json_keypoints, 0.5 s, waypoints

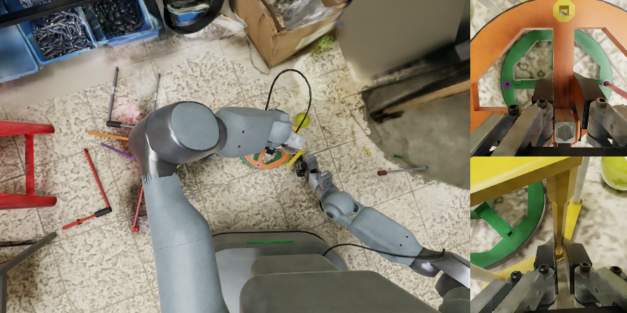R 355 -139 44, 65 29 -70, 41 -91 -1, 8. L 373 -34 134, -9 -23 -97, -93 36 0, 16. Camera 293 200 1105, 5 -9 -100, -1 -100 9
{"right": {"points": [276.9, -173.7, 128.2, 349.1, -125.8, 43.9, 360.4, -151.3, 43.8]}, "left": {"points": [384.2, -6.6, 250.1, 356.6, -27.9, 133.9, 390.2, -40.7, 133.8]}}

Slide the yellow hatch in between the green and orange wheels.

{"right": {"points": [276.3, -173.7, 127.7, 349.8, -129.6, 43.2, 358.0, -147.9, 43.2]}, "left": {"points": [383.0, -9.4, 251.2, 362.5, -34.2, 135.1, 381.2, -41.3, 135.1]}}
